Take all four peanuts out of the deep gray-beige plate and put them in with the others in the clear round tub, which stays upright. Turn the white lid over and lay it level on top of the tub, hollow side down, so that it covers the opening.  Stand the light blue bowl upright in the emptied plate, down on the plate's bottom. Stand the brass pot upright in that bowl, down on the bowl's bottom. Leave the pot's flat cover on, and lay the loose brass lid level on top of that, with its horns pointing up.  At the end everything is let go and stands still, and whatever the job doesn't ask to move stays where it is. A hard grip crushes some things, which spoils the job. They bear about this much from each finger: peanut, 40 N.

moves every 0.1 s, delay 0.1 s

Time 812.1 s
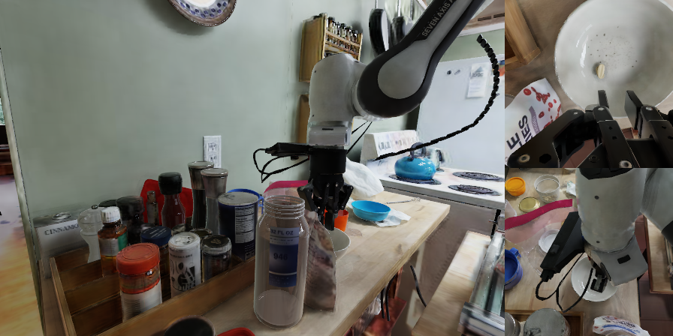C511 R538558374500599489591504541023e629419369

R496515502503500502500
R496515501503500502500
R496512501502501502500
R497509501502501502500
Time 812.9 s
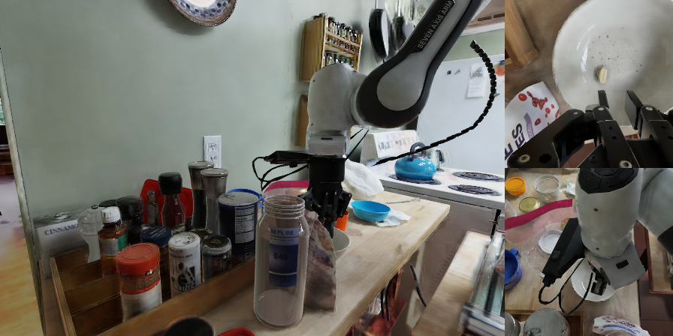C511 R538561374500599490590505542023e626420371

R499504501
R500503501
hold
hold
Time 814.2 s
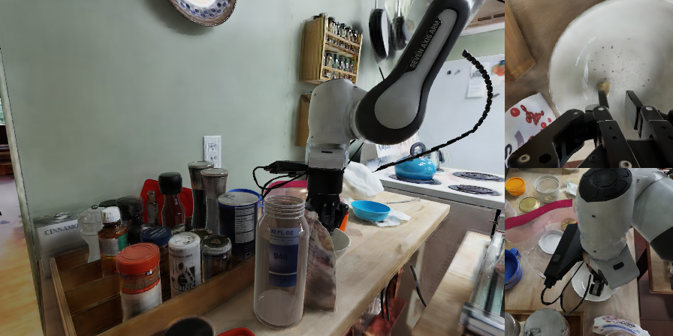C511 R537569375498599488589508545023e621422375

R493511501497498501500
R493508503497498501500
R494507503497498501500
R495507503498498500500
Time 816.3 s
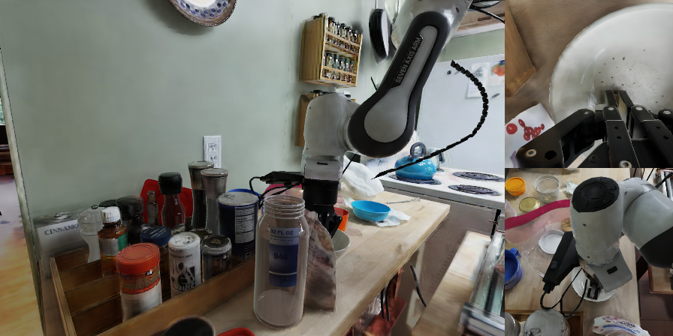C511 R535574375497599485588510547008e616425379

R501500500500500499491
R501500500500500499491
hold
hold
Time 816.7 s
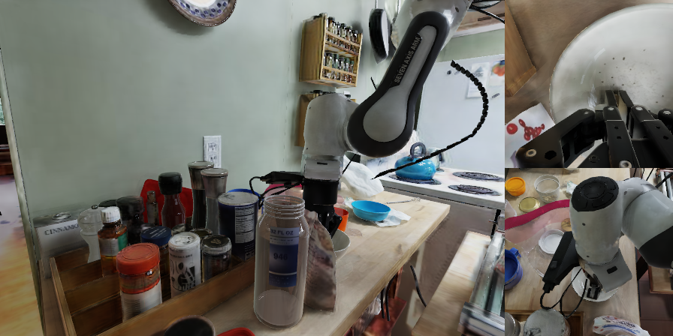C511 R535574375497599485588510546008e616425379

hold
hold
hold
hold
hold
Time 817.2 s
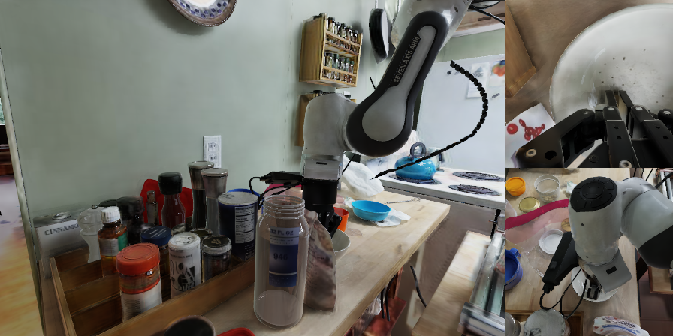C511 R535574375497599484588510546008e616425379

hold
hold
hold
hold
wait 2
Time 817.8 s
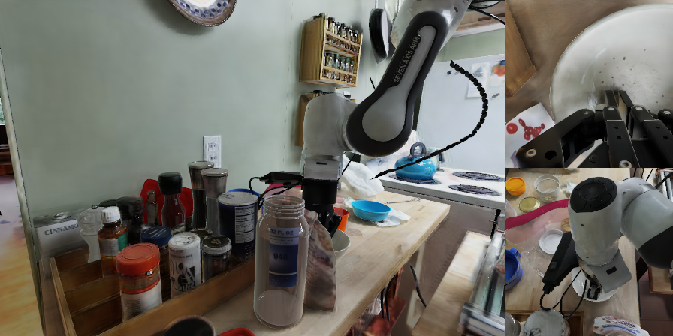C511 R535574375497599485588510547008e616425379

hold
R501486500
R501472500
R502453504500501501491
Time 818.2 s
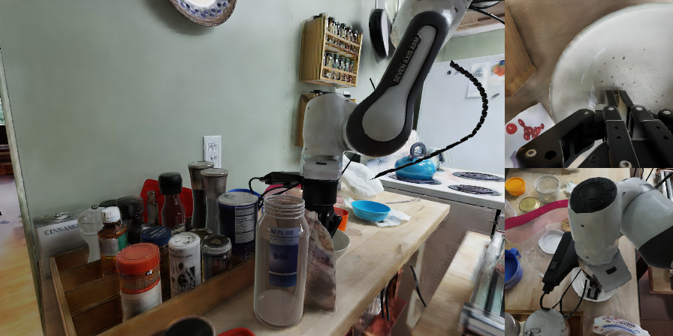C511 R536574374499599484588508547008e618424378

R501435508501502502491
R505429520502504503491
R509429529502505503491
R514442536502506503491
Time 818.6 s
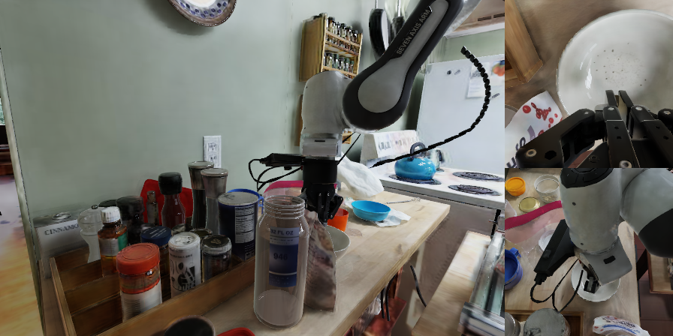C511 R536559379499599485590507543008e626420373

R516454540502506502491
R517464542502507502491
R513476529501504502491
R513481529501504503491
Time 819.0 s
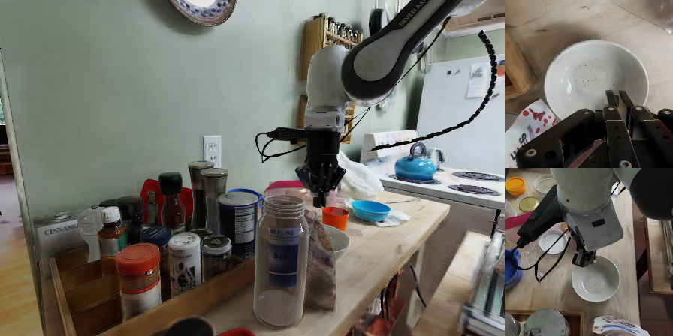C511 R540548391499599488593506535008e635417368

R514483532501505503491
R516482538501506502491
R513484531501504502491
R513484533502504502491
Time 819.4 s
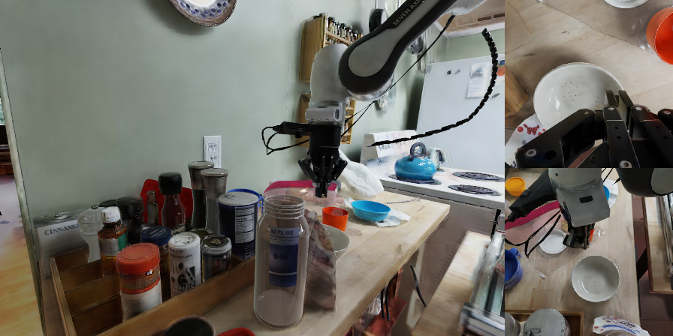C511 R544545401498599488596505528008e638417367

R513485535502505502491
R515485541503506502491
R511487533502504502491
R511487535502504501491
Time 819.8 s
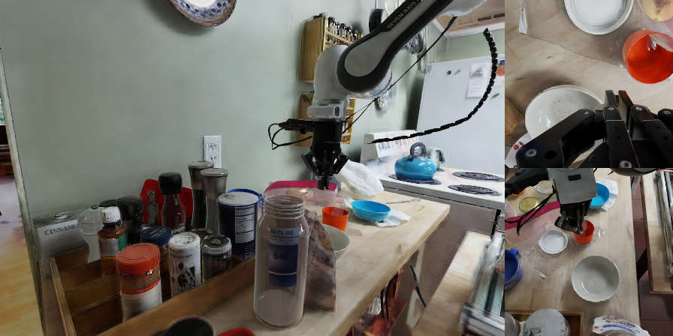C511 R548544412497599490598505521008e639416368

R511488536502505501491
R512488542503506501491
R508489533502505501491
R508490535502506501491
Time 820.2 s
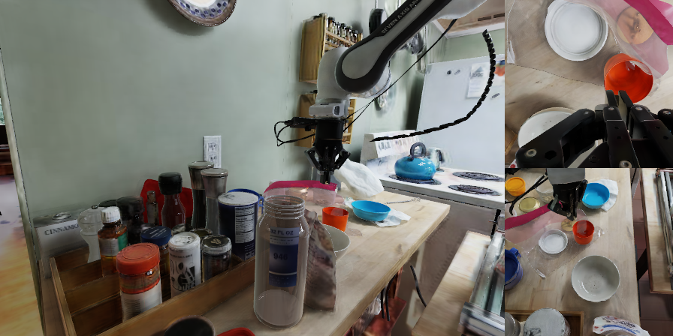C511 R553543422498600493599503515008e640416369

R507492537502506501491
R509493543502508501491
R505495534501506501491
R505497536501507501491
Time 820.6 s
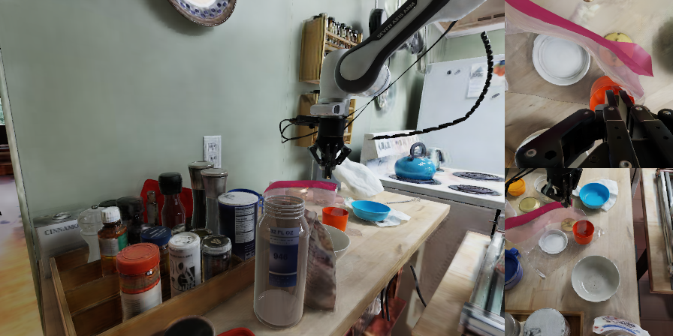C511 R557542433498600495600503508008e639417372

R505498538501507500491
R507498544502508500491
R504497535501506500491
R504499537501507501491
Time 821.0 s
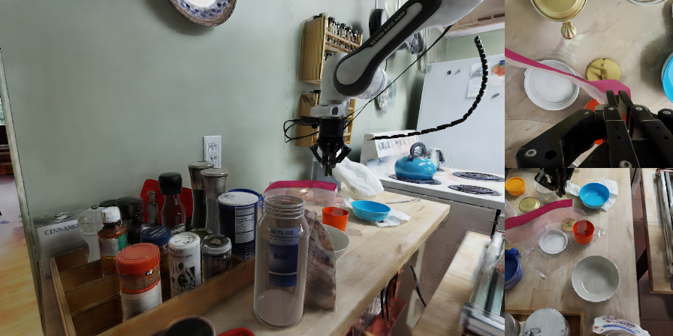C511 R561542444498600496600502501008e638417376

R505501538501507500491
R507503544502508500491
R503502535502506501491
R503505536502507501491
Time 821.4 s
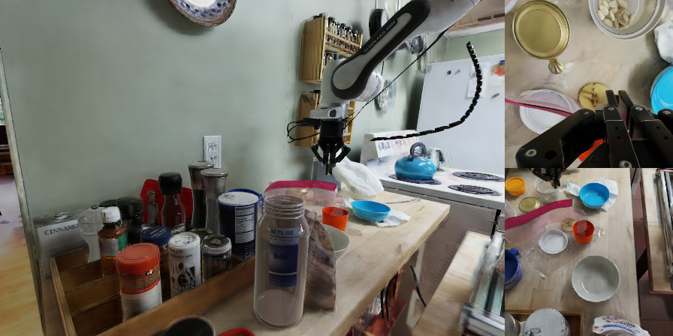C511 R565544454500600497600500493008e636418381

R503508538502507501491
R504511544503508501491
R501509537503506501491
R499516536503506502491
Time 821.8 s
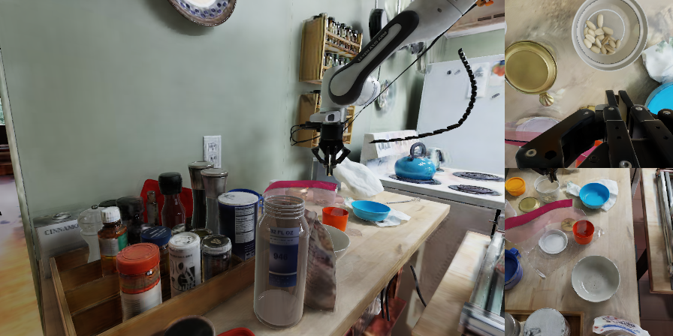C511 R569548463502600497599498486008e634420387

R498522535503505502491
R497522532503505502491
R497528528503504502491
R495530523503503502491
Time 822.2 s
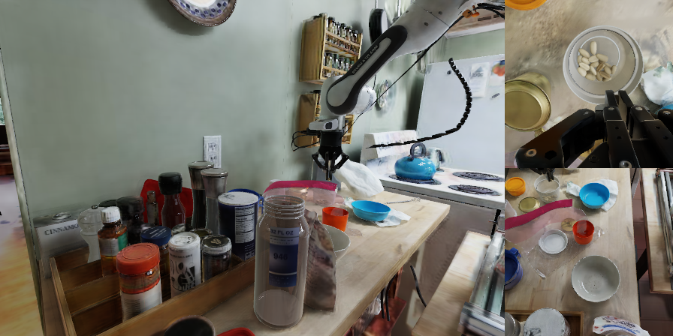C511 R571555471502600498598497481008e631423394

R493525518503502503491
R492523513502501503491
R492519511502500503491
R492515510503500503491
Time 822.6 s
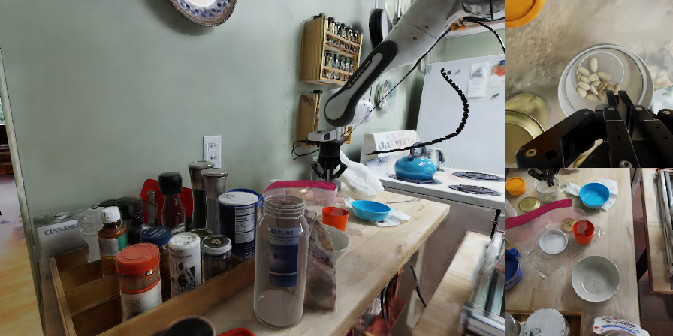C511 R572564473503600497598497480008e628427399

R492512510503500503491
R493510509503500503491
R493507509503500503491
R493506509503500502491
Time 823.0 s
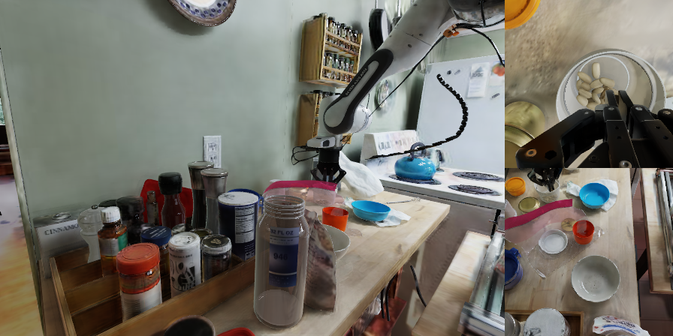C511 R572569473502600497598497480008e627429402

R493505509503500502491
R493505509503500503491
R492504509503500503491
R493501508503500503491
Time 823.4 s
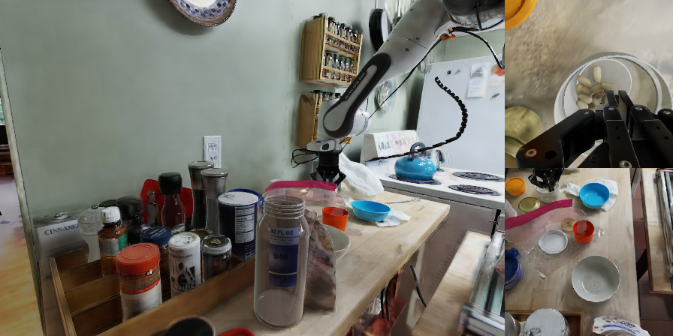C511 R572572473503600497598497480008e626430404

R493499508503500503491
R493496508503500503491
R493495509504500503491
R493495508503500503491
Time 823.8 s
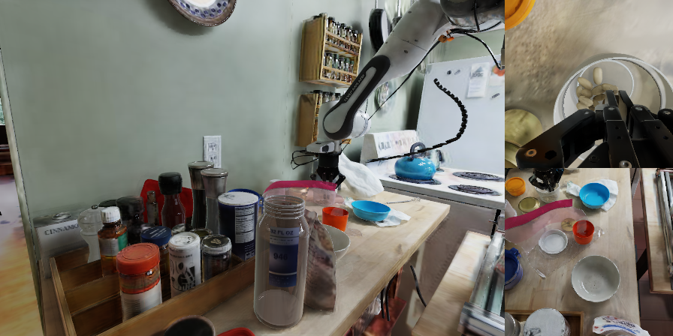C511 R571572473502600497598497480008e625430404

R494495508503500503491
R495496506503500502491
R497497504
R498498501
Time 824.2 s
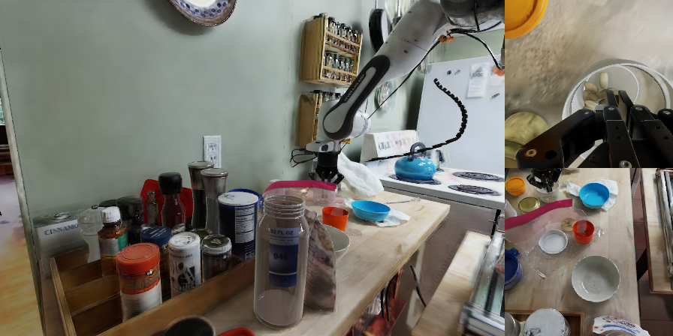C511 R570571475500600500598500480008e625430404

hold
hold
hold
hold
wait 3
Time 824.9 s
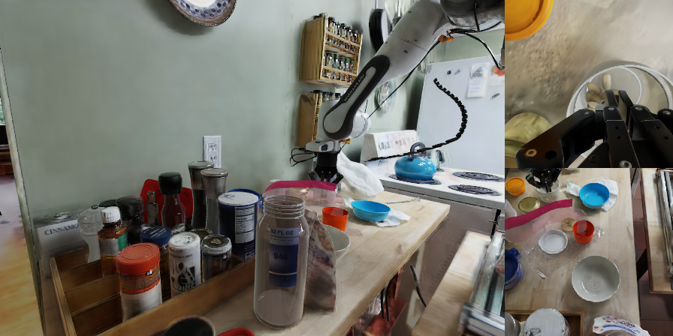C511 R569571475500600500598500480008e625430404

R502499499
R502499499
R502499499
hold
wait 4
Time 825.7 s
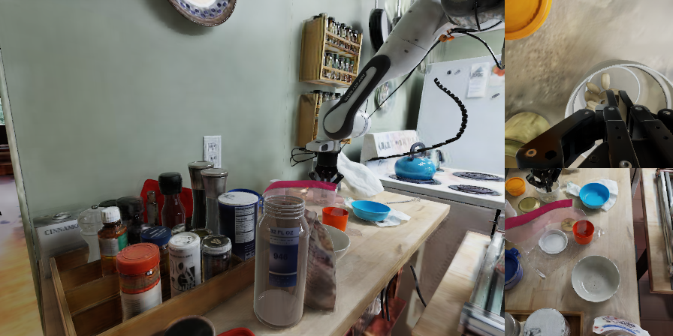C511 R570571475500600500598500480008e625430404

hold
hold
hold
R499501501499500500516
R499501501499500500516
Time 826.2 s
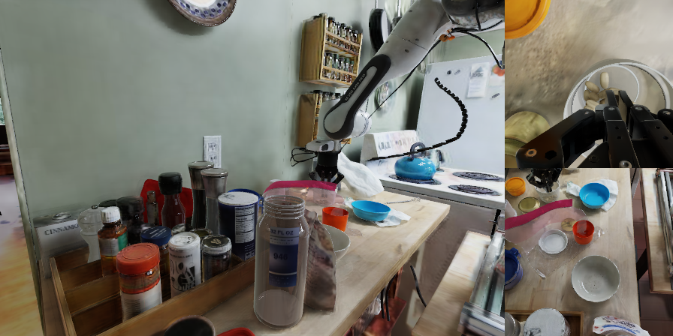C511 R570571475500600500598500480008e625430404

R499501501499500500515
R499501501499500500506
R499501501
R499501501
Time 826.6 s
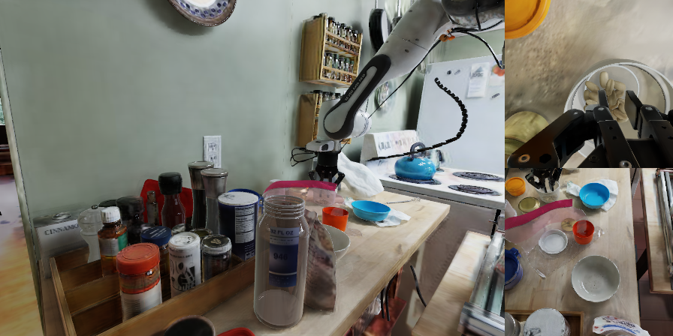C511 R570571475500600500598500480023e625430404

R499501501
R499501501
R499500501
R500501501
R500501500
R500490500
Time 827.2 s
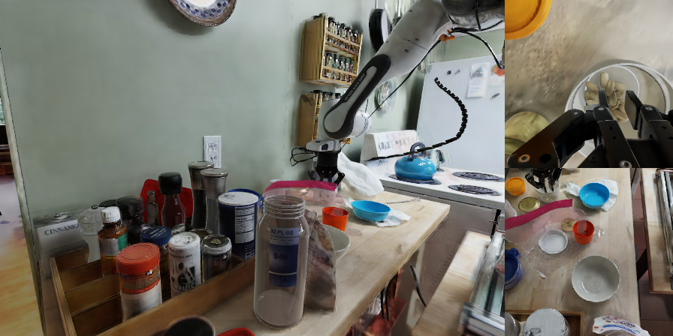C511 R570571475500600500598500480023e626430404

R499479500
R499463498500502501500
R500450494500503501500
R504452484501510503500
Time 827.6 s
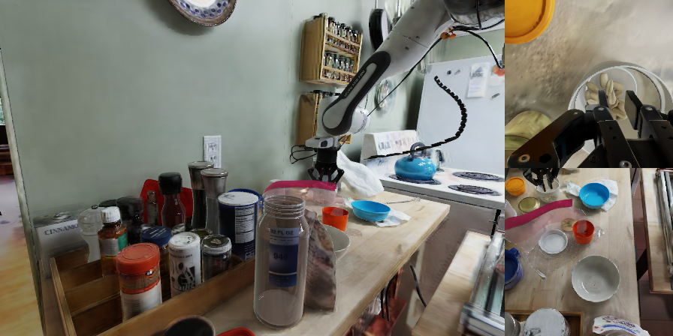C511 R570565476501600499598499478023e627428401

R507459476501516504500
R511473468502522505500
R515483462502524505500
R515490460503526505500
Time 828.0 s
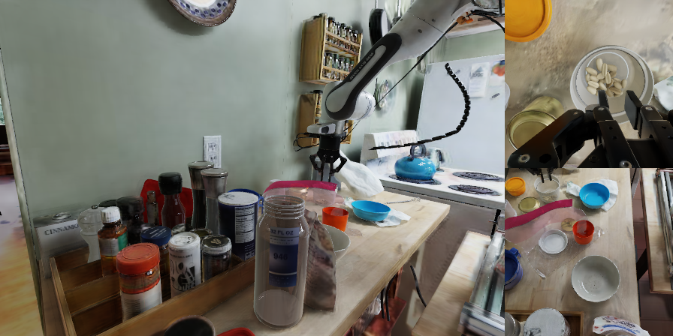C511 R571555472498600500592502462023e632423394

R514492461504526506500
R513493462505526506500
R512493463506526506500
R512493463507527506500
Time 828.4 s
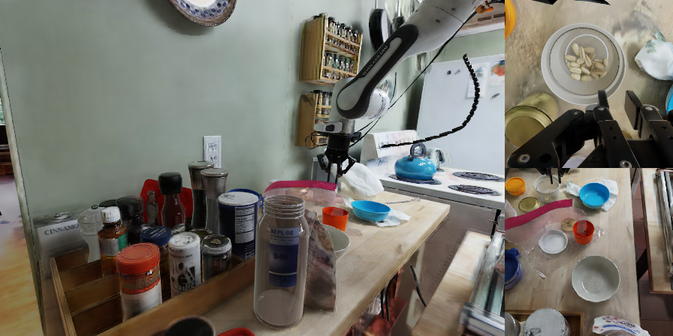C511 R574555463495600503579506440023e636420386

R512493463507527506500
R513494463507527505500
R514494465507526505500
R514494466508526504500
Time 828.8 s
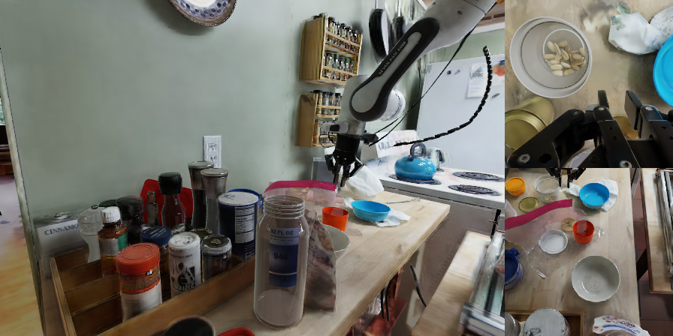C511 R576554454492599508560511421023e640417378

R515494467509526504500
R515494467509526503500
R516494468509525503500
R517494470509525503500
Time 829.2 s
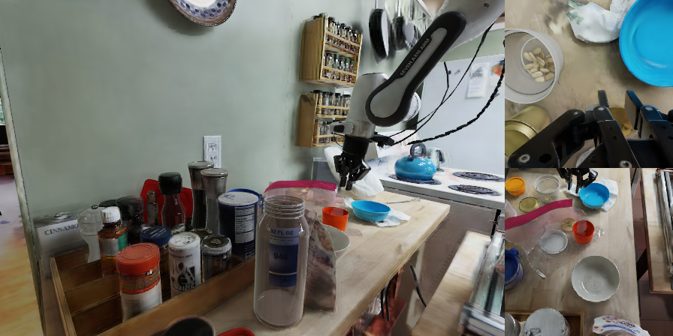C511 R579554444494599515537516408023e643416369

R518494471510526503500
R518494472510526502500
R518494472510526501500
R519495473510525501500
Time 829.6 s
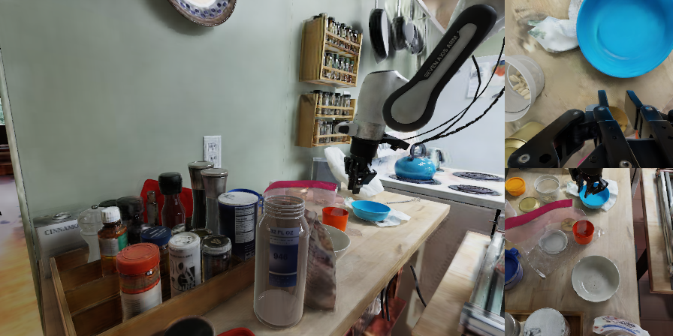C511 R581554436498598521512521403023e645416360

R520496474510525500500
R522497477510524499500
R521498481509522499500
R519498485509519499500
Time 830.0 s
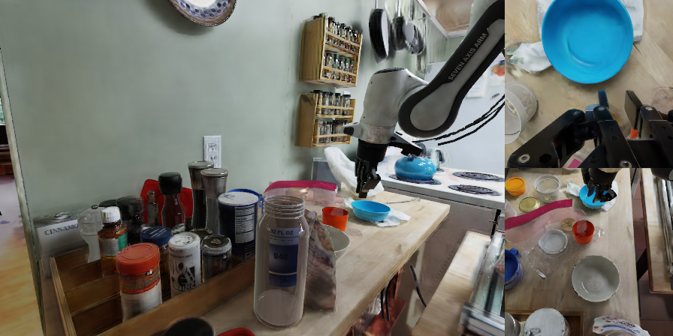C511 R584555427504596526489527404023e646417350

R517501491507515499500
R515503495506512499500
R513505498505510499500
R512506498504508499500
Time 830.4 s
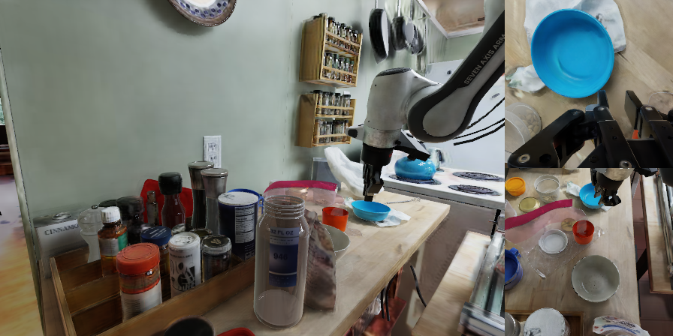C511 R586556424508595529476530408023e646418345

R511507498504507499500
R510507498504506499500
R508505499504505499500
R506503500503503500500
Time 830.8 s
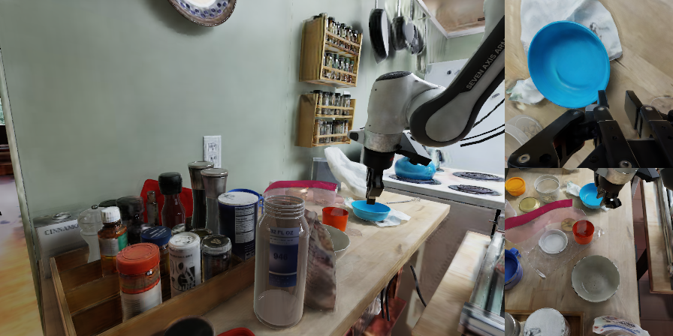C511 R588557423511595530470532410023e644419344

R505502501503501500500
R505501502
R505501502
R505501502
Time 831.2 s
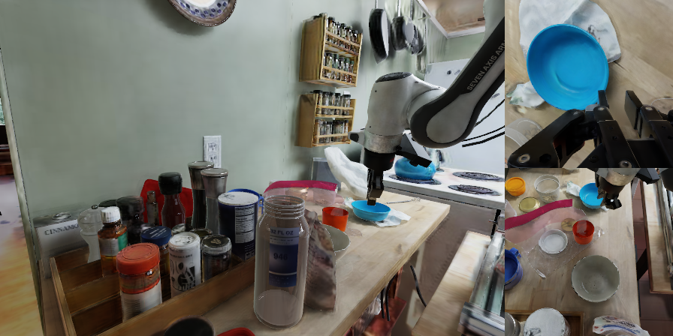C511 R588558423511595530469532410023e644419344

R504501501
R502500501
R500499502
R500498502
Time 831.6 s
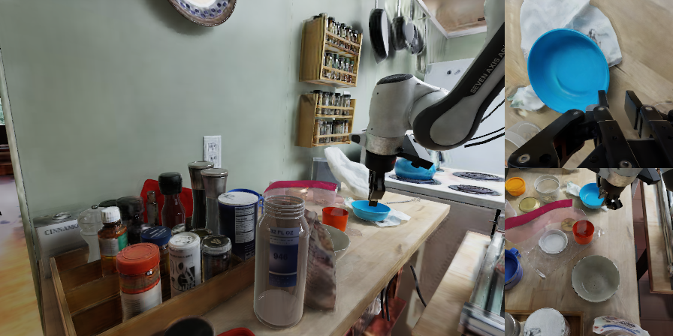C511 R589558423511594532470534411023e644419343

R500498502
hold
hold
hold
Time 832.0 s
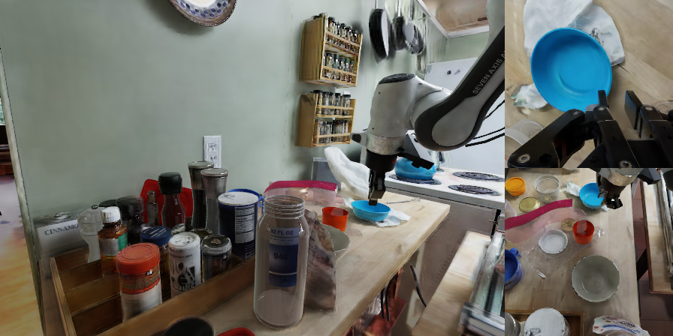C511 R589558424511594533470535411023e644419343

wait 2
R504510501
R507517502
R508520502
R506522501
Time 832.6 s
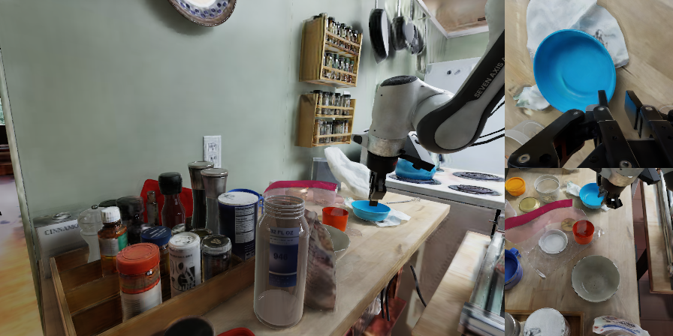C511 R591560425511593535470536412023e641419343

R502521501
R499519501497501500500
R497517501497501501500
R495515501497501501500
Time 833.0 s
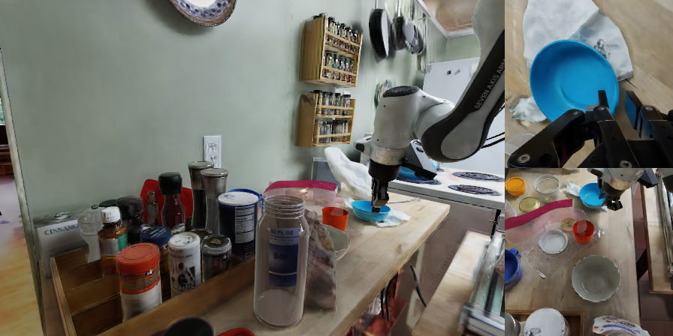C511 R594565426512593534471536412023e636419347

R494513502
R493512502
R492511502
R492508502
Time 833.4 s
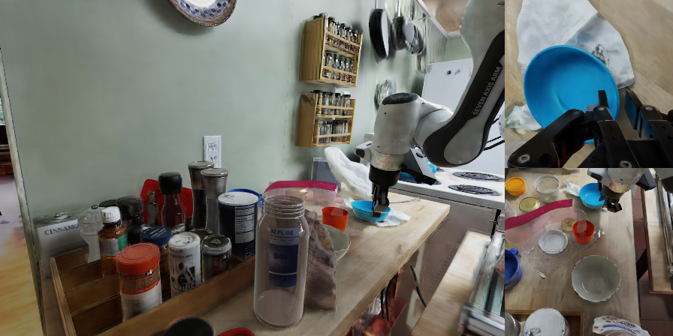C511 R595569427512593534471536411023e632419351

R491504501
R491502501
R490500500
R491500500
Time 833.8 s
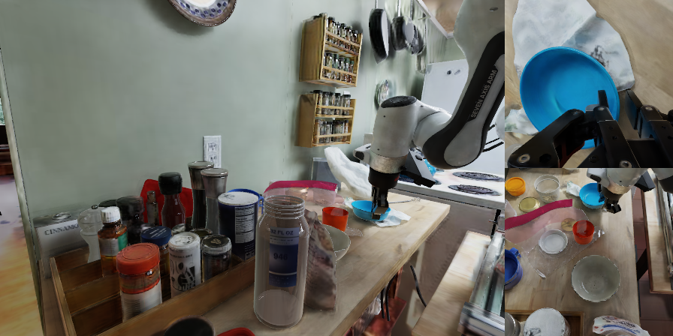C511 R595570427512594533471535411023e630419353

R491500500
R493500500
R495500500
hold
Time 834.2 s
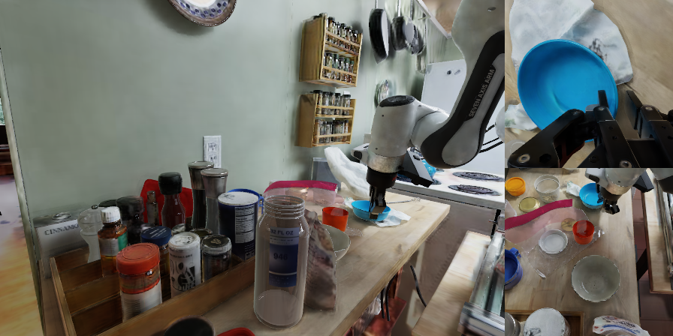C511 R592570427511594533470534411023e630419355

hold
R502500501
R503500501
R503500501
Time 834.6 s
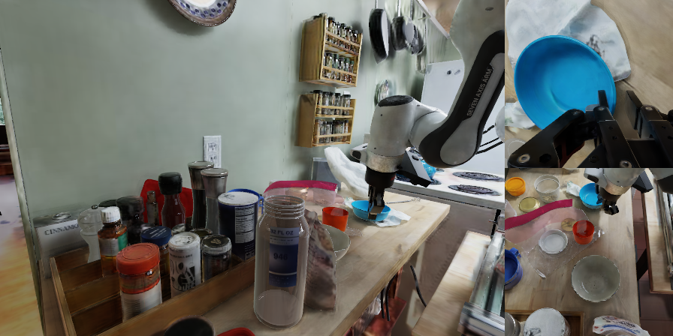C511 R592570427511594532470534411023e631419356

R502500501
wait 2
R501500500500500499476
R501500500500500499476
R500499500500500500479
R500499500500500500490
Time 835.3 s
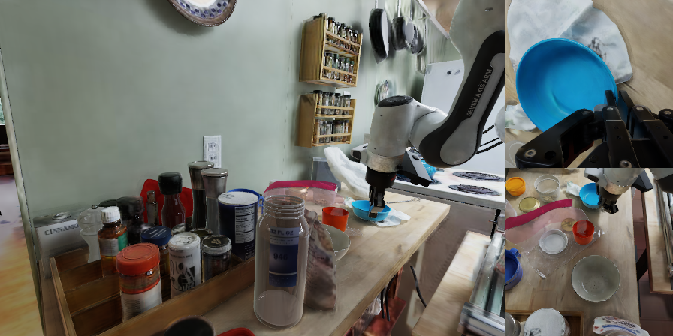C511 R593570427511594532470534411004e630419356

R499499500501500500495
R499499500501500500495
R499499500501500500495
hold
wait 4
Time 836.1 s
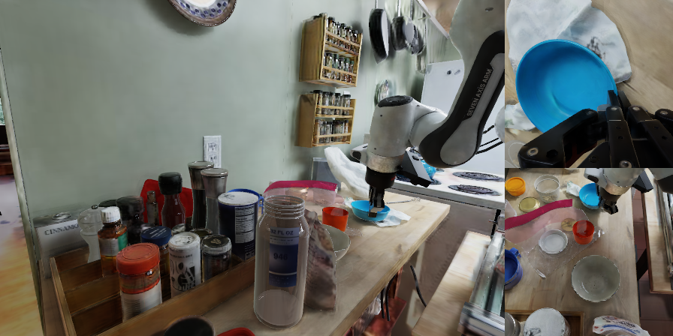C511 R592570427511594532470534411004e630419355

hold
hold
hold
hold
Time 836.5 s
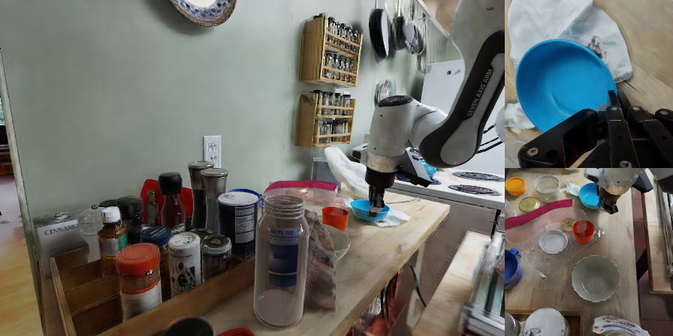C511 R592570427511594533470535411004e631419355

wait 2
R501494500
R500488500
R500474500
R501463500
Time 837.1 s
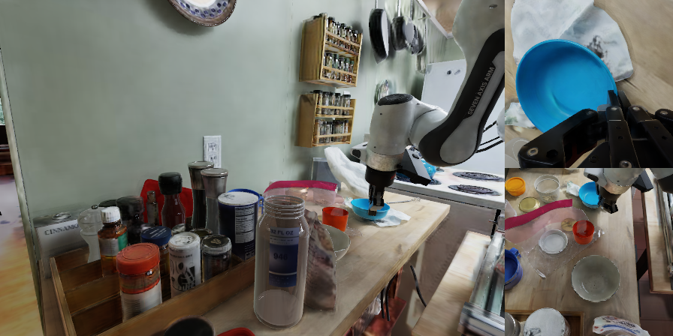C511 R592567427512594533468535412004e634419352

R500452498
R498446496
R493450490
R489457485499497501496
